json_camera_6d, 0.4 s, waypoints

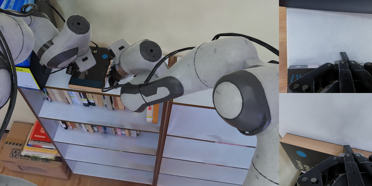R -119 -66 1115, -44 16 88, -17 95 -26, 0. L -275 -109 1139, -28 27 92, 16 -93 32, 0. Camera 1210, 0 -55 -84
{"right": {"position": [-0.119, -0.066, 1.115], "rotation": [0.881, 0.262, 0.394, -0.167, 0.951, -0.261], "gripper": 0.000}, "left": {"position": [-0.275, -0.109, 1.139], "rotation": [-0.946, -0.240, -0.218, 0.162, -0.932, 0.323], "gripper": 0.000}}

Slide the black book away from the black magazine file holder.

{"right": {"position": [-0.115, -0.037, 1.093], "rotation": [0.891, 0.250, 0.380, -0.163, 0.955, -0.247], "gripper": 0.000}, "left": {"position": [-0.249, -0.068, 1.114], "rotation": [-0.967, -0.225, -0.116, 0.177, -0.930, 0.322], "gripper": 0.000}}
